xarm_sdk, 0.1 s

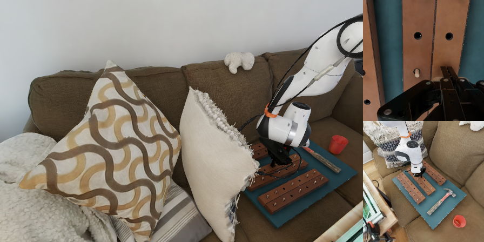R 457 -17 85, 3 0 -100, 100 4 3, 5. Camera 1 733 880, 70 -37 -60, -43 -90 5
arm.set_servo_cartesian([456.6, -17.3, 84.6, 178.4, 0.1, 92.3])
arm.set_gripper_position(44)

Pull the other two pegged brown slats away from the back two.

arm.set_servo_cartesian([426.6, -18.5, 85.6, 179.9, -0.2, 92.2])
arm.set_gripper_position(0)
